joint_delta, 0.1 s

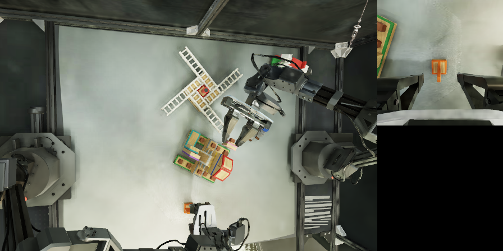R joints -41 30 15 79 98 -135, 79 -59 160, -88 47 -2, -47 -88 -1, 30. L joints -21 30 -10 1 71 -17, -161 24 61, 0 0 -100, -100 2 0, 54. Camera 144 198 711, -3 -24 -97, 1 -97 24

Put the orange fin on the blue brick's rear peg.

R500501499500501501470 L500503507500490499501
